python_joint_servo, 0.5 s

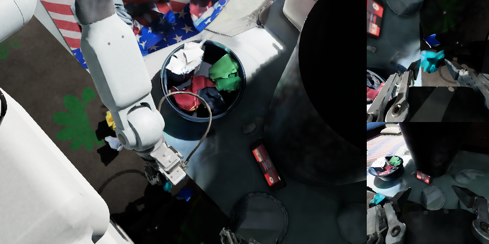R joints -121 48 42 113 33 -2 -6, 297 -338 223, 78 20 -60, 26 -96 2, 101. L joints -12 -82 105 -101 -84 31 -19, 236 -86 127, 1 -27 -96, -100 -2 -1, 61. Camera 131 -250 1352, 18 20 -96, 73 -68 0
right.servo_j([-2.112, 0.843, 0.737, 1.979, 0.568, -0.040, -0.100])
right.gripper.move(0.101)
left.servo_j([-0.213, -1.429, 1.825, -1.755, -1.464, 0.538, -0.340])
left.gripper.move(0.061)

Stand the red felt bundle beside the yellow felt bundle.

left.servo_j([-0.218, -1.399, 1.805, -1.766, -1.512, 0.539, -0.360])
left.gripper.move(0.048)
